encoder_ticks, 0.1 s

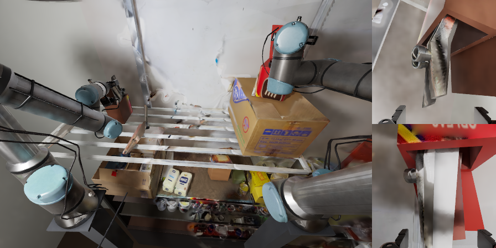R joints 100 -110 121 -178 -132 9, 458 -427 538, 83 -53 -17, 54 84 0, 88. L joints 57 -87 142 -211 -48 -29, 564 473 282, 93 21 -30, -28 94 -22, 87. Camera -253 2 679, 76 2 -65, 2 -100 -1
3183,799,3428,20,551,2146,88,2702,1055,3659,-349,1507,1714,87

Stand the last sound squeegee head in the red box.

3197,788,3422,41,537,2151,88,2702,1055,3659,-349,1507,1714,87
